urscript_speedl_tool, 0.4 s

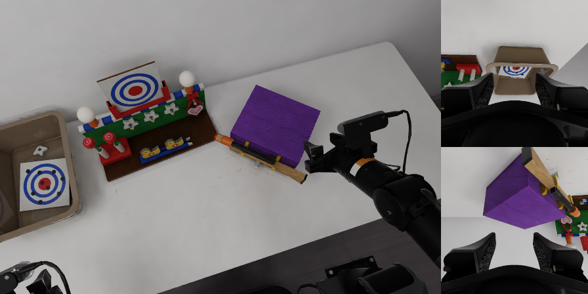R 218 561 246, -24 67 70, -95 -1 -31, 56. L -344 558 -33, -30 78 55, -89 -3 -45, 56. Camera 767, 0 92 39, 100 0 0

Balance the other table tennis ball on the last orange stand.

speedl(in_tool([0.057, -0.067, -0.071, 0.19, 0.19, 0.15]), a=5) # right
rq_move(111) # right
speedl(in_tool([0.000, 0.000, 0.000, 0.00, 0.00, 0.00]), a=5) # left
rq_move(112) # left
